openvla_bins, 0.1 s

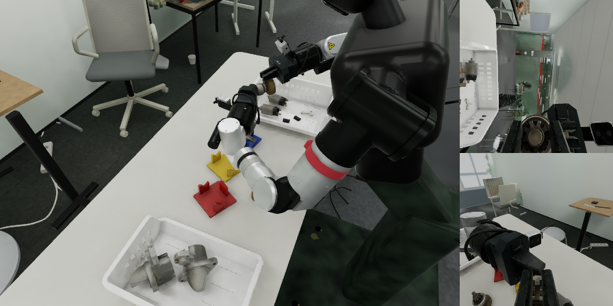R 120 -266 998, -91 40 -7, -35 -68 64, 8. L 80 -216 1022, 29 -74 61, -9 -66 -75, 28. Camera 913, 0 -68 -73

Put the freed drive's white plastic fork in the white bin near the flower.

128 127 127 128 127 128 0 128 128 128 128 128 128 0
